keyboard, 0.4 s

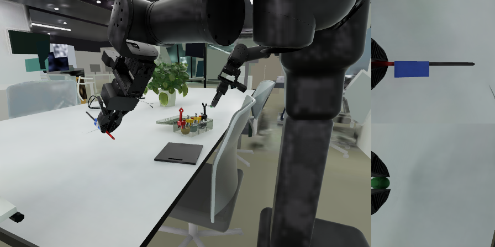R 170 237 1250, -37 87 32, -20 27 -94, 16. L -233 176 571, -51 80 31, 71 19 68, 6. Camera 297, 0 28 96, 100 1 0

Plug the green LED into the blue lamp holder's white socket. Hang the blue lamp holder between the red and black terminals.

R> a12 r8 s15 i4 q10 l4 x16 L> d17 r11 w39 k2 e10 j4 x6
